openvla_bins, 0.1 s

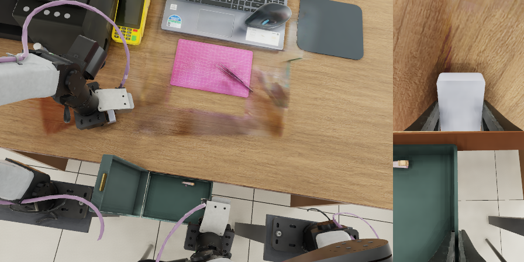R 29 213 690, 3 -31 95, 98 18 3, 3. L -243 -35 712, 3 28 96, 28 92 -28, 34. Camera 705, 7 -29 -95

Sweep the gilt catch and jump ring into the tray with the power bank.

128 132 123 128 127 126 0 128 127 125 128 128 128 159
